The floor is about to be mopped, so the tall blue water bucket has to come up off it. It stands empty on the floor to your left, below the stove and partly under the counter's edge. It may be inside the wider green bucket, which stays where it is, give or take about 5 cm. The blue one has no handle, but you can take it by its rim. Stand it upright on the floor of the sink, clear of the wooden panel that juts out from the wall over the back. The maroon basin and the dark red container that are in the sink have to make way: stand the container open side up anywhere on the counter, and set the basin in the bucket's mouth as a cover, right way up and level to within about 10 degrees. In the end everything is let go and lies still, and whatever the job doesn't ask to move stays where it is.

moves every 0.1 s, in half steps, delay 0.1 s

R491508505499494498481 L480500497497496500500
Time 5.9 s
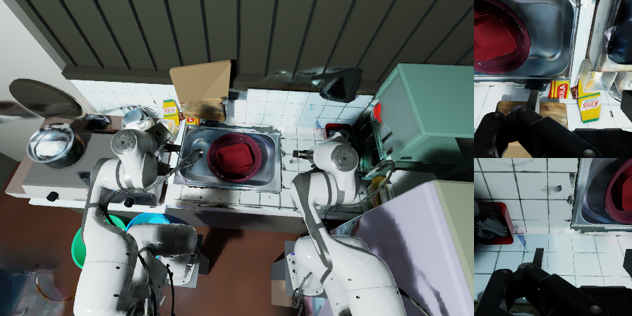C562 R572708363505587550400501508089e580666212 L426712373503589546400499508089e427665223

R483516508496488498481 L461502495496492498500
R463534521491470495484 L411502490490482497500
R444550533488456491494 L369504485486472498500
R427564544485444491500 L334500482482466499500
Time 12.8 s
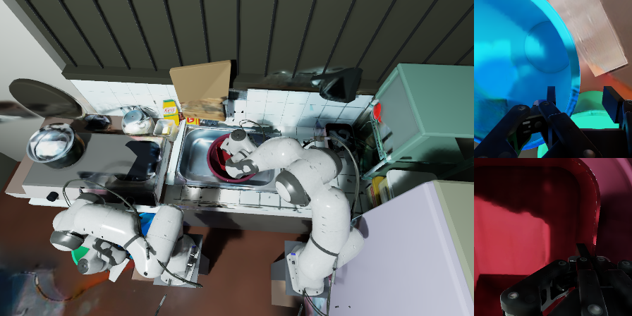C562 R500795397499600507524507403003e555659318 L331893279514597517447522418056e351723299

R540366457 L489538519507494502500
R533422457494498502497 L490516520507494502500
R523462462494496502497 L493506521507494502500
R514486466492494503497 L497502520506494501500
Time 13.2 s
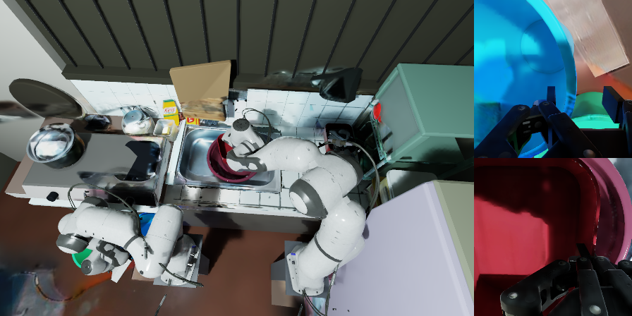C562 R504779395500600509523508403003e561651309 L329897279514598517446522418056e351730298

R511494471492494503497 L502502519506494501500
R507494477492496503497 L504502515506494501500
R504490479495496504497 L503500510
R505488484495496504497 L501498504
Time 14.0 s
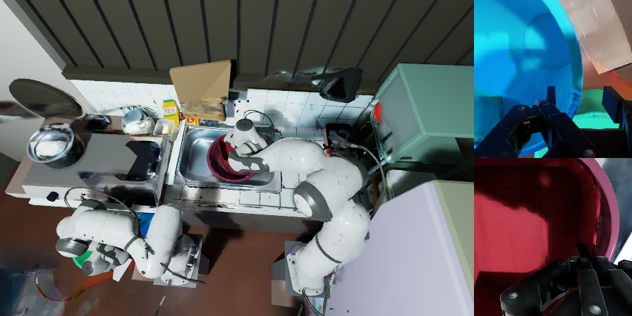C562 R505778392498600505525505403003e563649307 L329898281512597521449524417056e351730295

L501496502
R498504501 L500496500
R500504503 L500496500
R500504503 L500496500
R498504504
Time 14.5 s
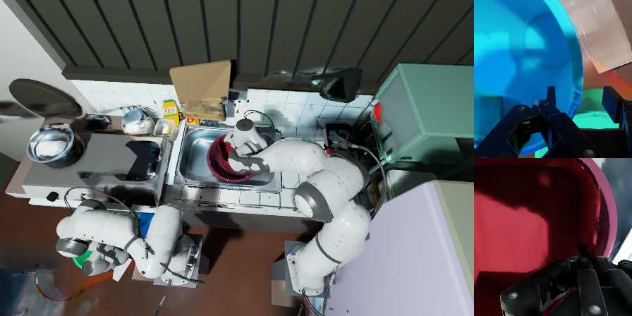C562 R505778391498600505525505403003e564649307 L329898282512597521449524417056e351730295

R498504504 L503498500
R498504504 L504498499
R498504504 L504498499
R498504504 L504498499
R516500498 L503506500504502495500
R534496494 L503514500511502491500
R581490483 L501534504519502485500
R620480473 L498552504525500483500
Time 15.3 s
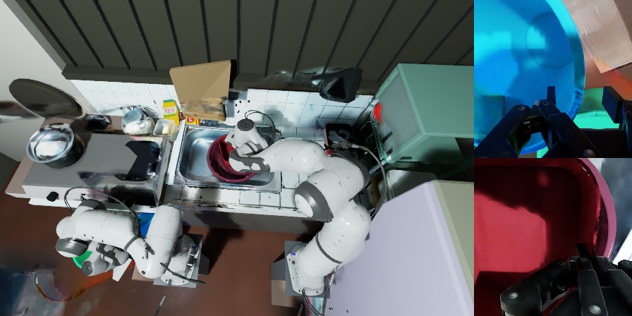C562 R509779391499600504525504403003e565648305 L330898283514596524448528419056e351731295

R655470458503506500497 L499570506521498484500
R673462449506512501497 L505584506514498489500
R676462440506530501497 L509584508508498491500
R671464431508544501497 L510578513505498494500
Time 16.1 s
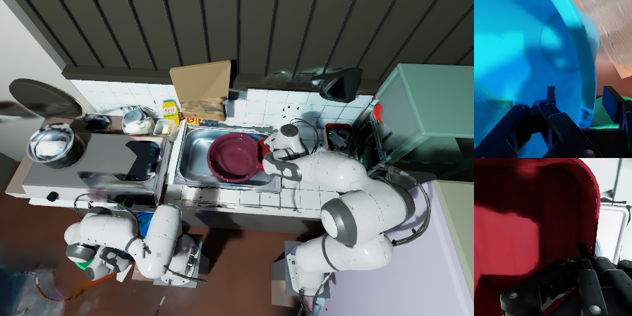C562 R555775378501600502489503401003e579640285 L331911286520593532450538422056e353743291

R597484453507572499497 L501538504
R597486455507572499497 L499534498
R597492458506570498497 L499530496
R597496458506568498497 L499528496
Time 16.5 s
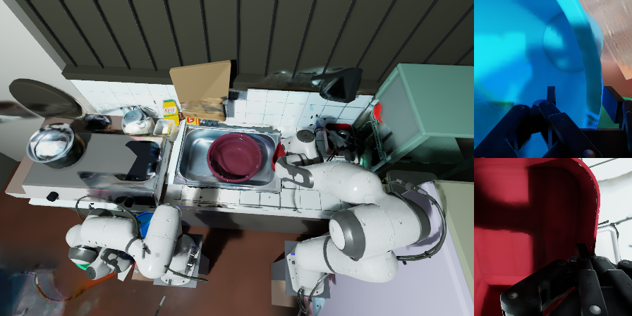C562 R569774372501600502455502411003e582639277 L332913287520592533450539423056e354745290

R581524465506556495497 L499524496499498498460
R569548472506546495497 L499524496499498498460
R545564483506530495497 L499522496499498498460
R528574491505518496497 L499522496499498498460
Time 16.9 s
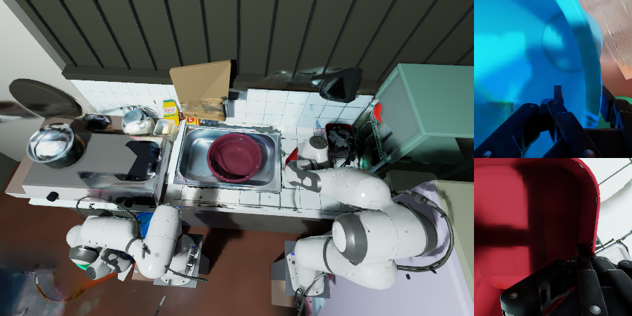C562 R580779367502600502434503425003e583639276 L331913287520592533450538422033e354746289

R514568499505508496497 L503520500500498497467e504518476
R509562505502504496497 L506516508500498497478e504514479
R509550508 L507494512503498498482
R507542509 L511476511503496498482
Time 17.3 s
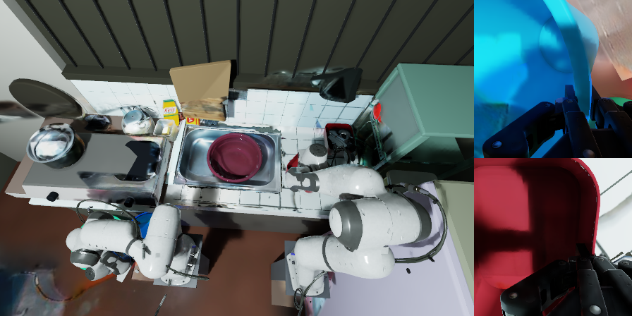C562 R581788365502600502432503427003e583640283 L330914285520592532450538422018e354747287

R509532511 L512430506506496495482
R509526511 L512384499508498494490
R507520512 L506338475508498494490
R507516512 L499302450508500494490
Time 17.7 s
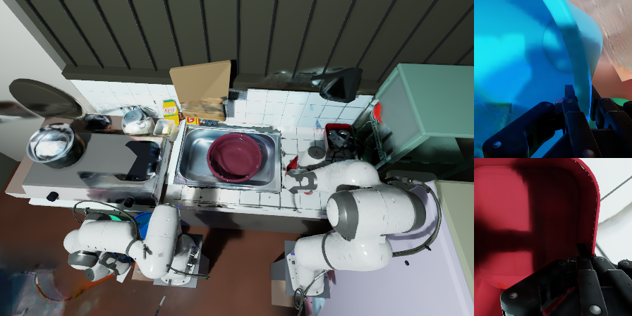C562 R581792365503600502432503427003e583640288 L330909284521592533452539422018e352740285

R507512512 L501282429509500495490
R507510509 L508274418509502495490
R507508509 L522280430512502493490
R507506509 L528290438512502493490
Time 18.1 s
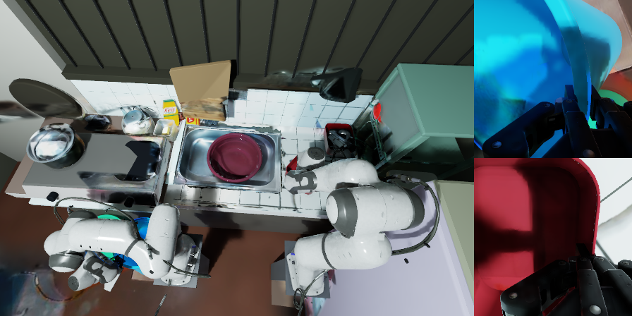C562 R581793366503600503432504427003e583641290 L325886270520593531451537421018e350721282

R506506508 L529324460512502493490e522342476
R506506508 L530354477514502495490e524368482
R506506508 L530394500512500496490
R504504505 L529424511512500496490
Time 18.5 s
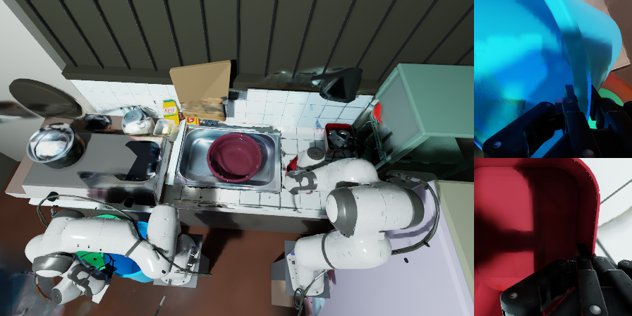C562 R582793366504600503431505427003e583641290 L325869261521592532452538421018e351706279

R502504503 L526444518510500497490
L522454518510502497490
L519454518510502497490
L515454516509502498490
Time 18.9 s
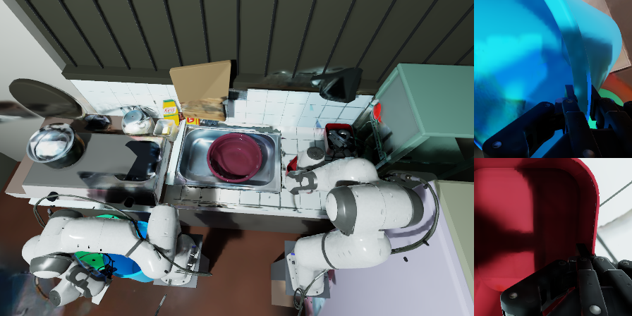C562 R582793367504600504431505428003e583641291 L327867262522592533452539422018e352703278

L511456514509502498490
L503462508
L500474503
L497486500
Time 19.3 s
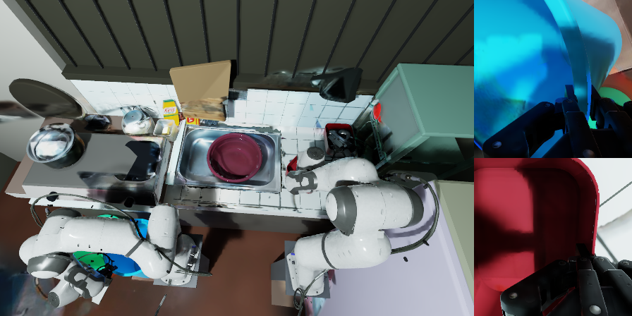C562 R582793367504600504431505428003e583641291 L329862264523590537452543424018e352700278

hold
L500508500
L500510500
L499510498
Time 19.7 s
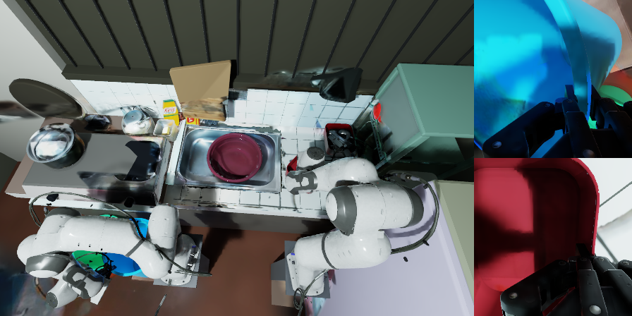C562 R582793367504600504431505428003e583641291 L329861264523590537452543424018e353698279

L499510496
L498510494
L498510494
L498510497
L496508498
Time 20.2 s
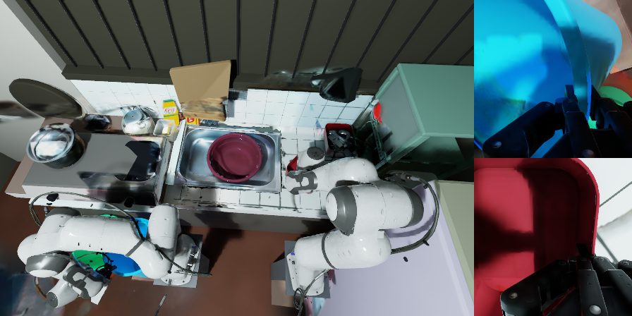C562 R582793367504600504431505428003e583641291 L329861264523590536452543424018e353698279

L493508498
L492506499
L494504499
hold
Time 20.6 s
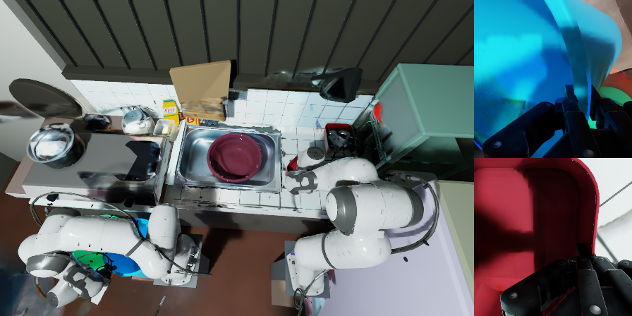C562 R582793367504600504431505428003e583641291 L329862264523590536452543424018e353699279

hold
hold
hold
R500502497500500500540 L499486496
R500502497500500500540 L498474491
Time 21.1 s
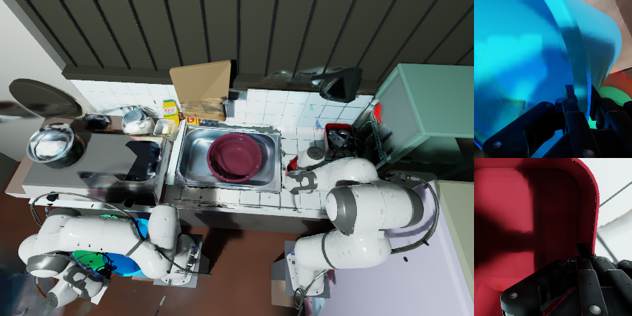C562 R582793367504600504431505428006e583641291 L329862264523590536452543424018e353699279

R499500498500500500538 L497446477
R497492500500500500529 L496416468
R498468501503500500521 L497380460
R497448502503500500513 L500354457504496499490
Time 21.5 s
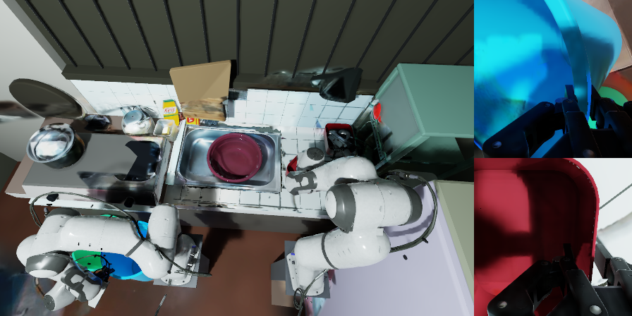C562 R582795366504600503431505428040e583641291 L327857258523591534451541423018e354695278

R492400499 L506336462506496498490
R485358494 L511328469506494498490
R436352499503504498506 L515328481506494498490
R384364501506508495506 L515328491506494498490
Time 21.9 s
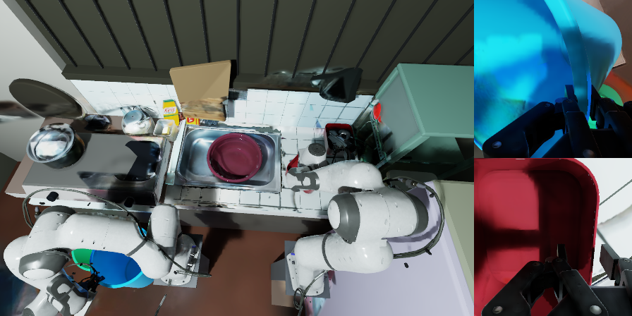C562 R582783369506600504431507428046e582640283 L325836248523591535452542423018e360682277

R336408503508512494500 L517330502506496498490
R311448504507514492500 L517330509506496498490
R309476508504514492500 L515330516504494499490
R315490516503516490500 L514330522504494499490
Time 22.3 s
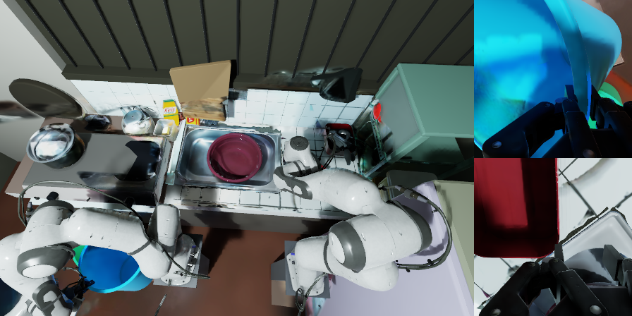C562 R557772371510599510427514433051e579639274 L325815245524590536453543423018e369668278

R320496526501516489500 L514330525504494502490
R319500531503516488500 L515330526504494502490
R318500532502518486500 L515330526504494502490
R315500532502518486500 L515330526504494502490
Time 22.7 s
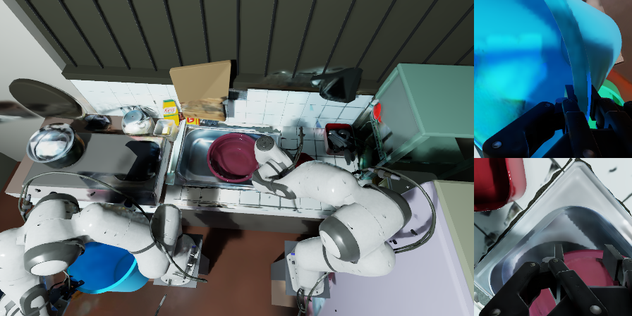C562 R531772375516598514423521440051e573641285 L325793246524590536455543422018e382656278

R313498533502518486500 L512332526505494504490
R313498536503518488500 L511332524505494504490
R313498536503518488500 L508334524505494504490
R313498536503518485500 L507332522505494504490
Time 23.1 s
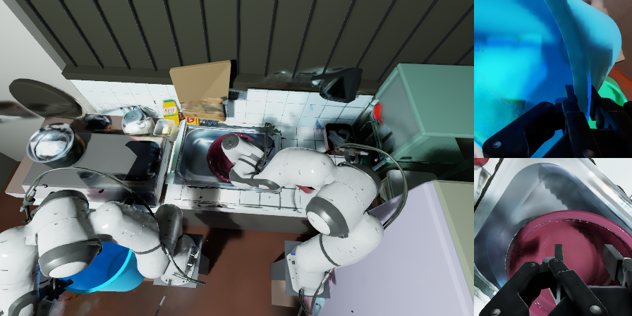C562 R504772380522596516420527447051e565647301 L326771247523590537457543421018e397647277

R312502534503518485500 L503332520504494505490
R310506536503518485500 L501330517502494503490
R318532540503516485500 L499342516502494503490
R329556544503516485500 L498354514502494503490
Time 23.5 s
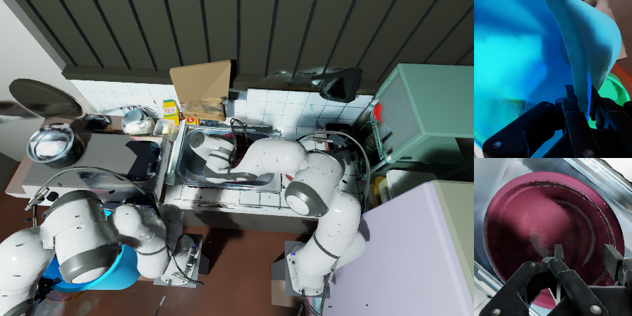C562 R478773385528594518417533454051e551660315 L327749248522590538458544420018e409642274

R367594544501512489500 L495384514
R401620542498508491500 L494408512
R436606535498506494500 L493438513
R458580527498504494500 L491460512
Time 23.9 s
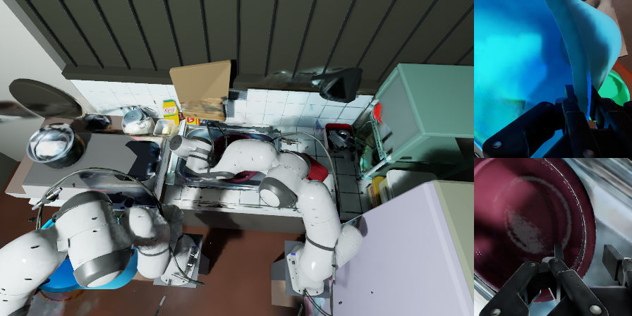C562 R462792391532593517417536458051e537678325 L328737248521590539460544420018e416641273

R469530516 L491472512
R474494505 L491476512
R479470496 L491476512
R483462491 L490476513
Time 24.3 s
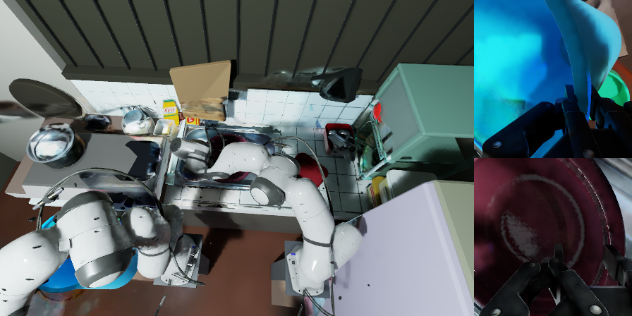C562 R460800394532593516416536460051e533688328 L328736248521590539460544420018e417641273

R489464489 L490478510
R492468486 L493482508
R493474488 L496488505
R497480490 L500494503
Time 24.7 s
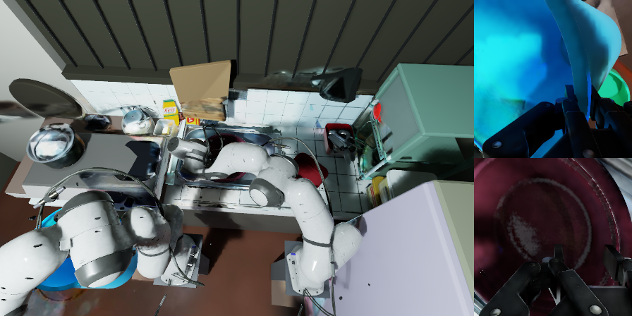C562 R458797393533593517416537460051e532688327 L327733249520590539459544420018e417641273

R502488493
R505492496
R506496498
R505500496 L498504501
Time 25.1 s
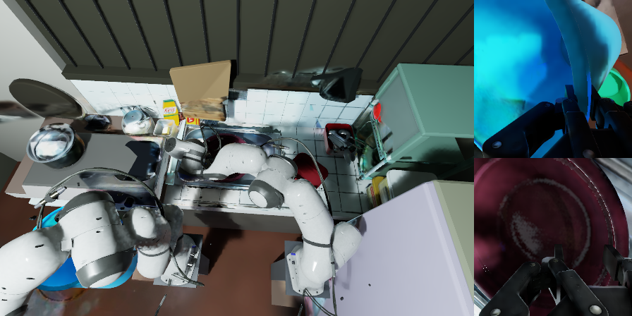C562 R458795393534592517417538460051e531688326 L327732250520590539459544420018e418641273

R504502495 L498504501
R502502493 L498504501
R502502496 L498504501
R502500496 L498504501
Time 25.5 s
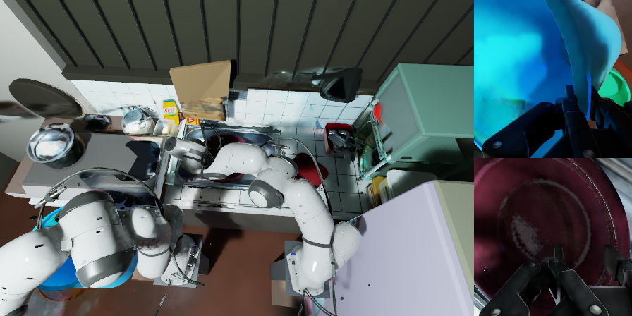C562 R458795393534593516417538459051e531688326 L327732250520590539459544420018e418641273

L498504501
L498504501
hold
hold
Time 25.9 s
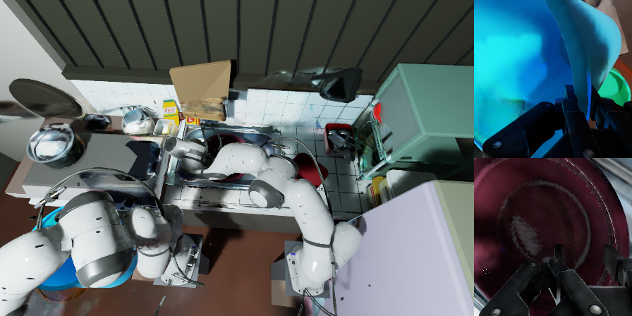C562 R458795392534592516417538459051e531687326 L327733250520590539459544420018e418641273

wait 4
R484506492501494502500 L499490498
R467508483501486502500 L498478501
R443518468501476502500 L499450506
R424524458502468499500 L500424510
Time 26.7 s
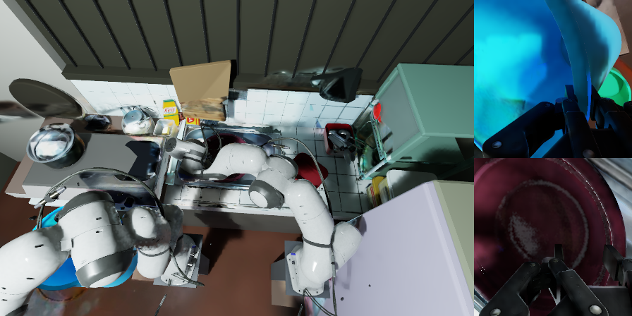C562 R456796391533593517419537455051e531687325 L327732250520590539459544420018e418641273

R438542469502472499500 L503388518
R460560488504478499500 L506364521498498501490
R481566512504486499500 L509352521
R498566527504492499500 L512348521
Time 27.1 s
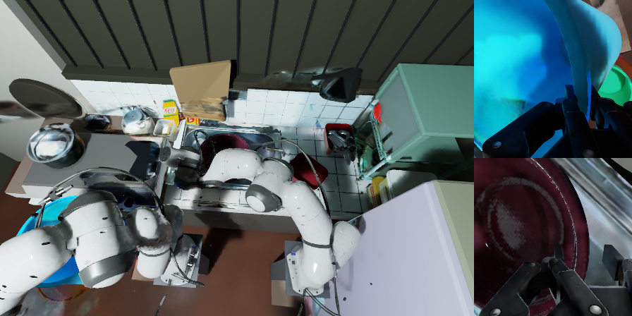C562 R450801384531593519424537446051e528689324 L326717254519589540460545420018e421640273

R502554529504494499500 L513352523497498500490
R498544527506496501500 L512358526
R496534524506496501500 L512362531494496499490
R494530522506496501500 L509366538494496499490
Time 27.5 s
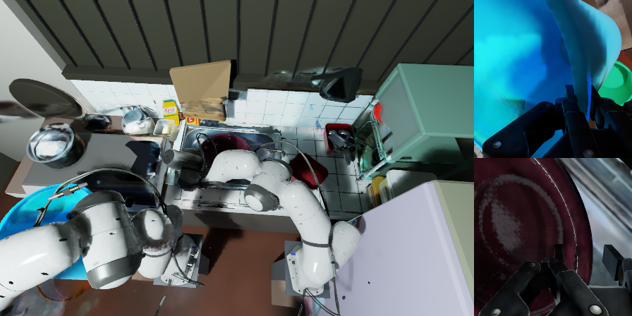C562 R452807386531593520425537446051e527692325 L328696258519590540460545420018e424640272

R493526521506496501500 L508368547494496499490
R493524518 L509370554
R492520516 L509372561496496501490
R491518515 L510376568494496502490e494500499
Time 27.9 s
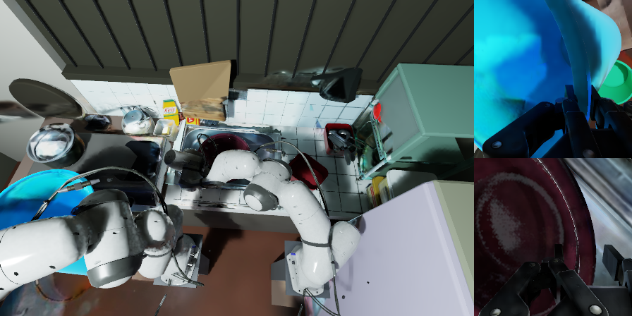C562 R452809387531593520425537446051e527693325 L330678265519590539461543419018e425640273

R491514515504496499460 L512380574494498502490
R491514515504496499460 L516386579494498502490
R491512515504496499460 L520394585497502502490
R491512515504496499462 L524402590497504502490
